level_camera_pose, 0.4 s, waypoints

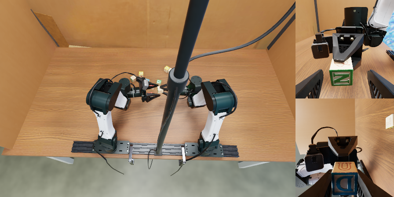R 68 777 491, -100 2 10, 1 100 -7, 29. L 40 775 481, 99 0 10, 10 -4 -99, 61. Camera 930, -1 87 49, 100 1 0
R517694373400502510501600493029 L510694370599500510510496401061

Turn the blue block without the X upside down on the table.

R517694373401502510501600493000 L513694372599501513513494401060
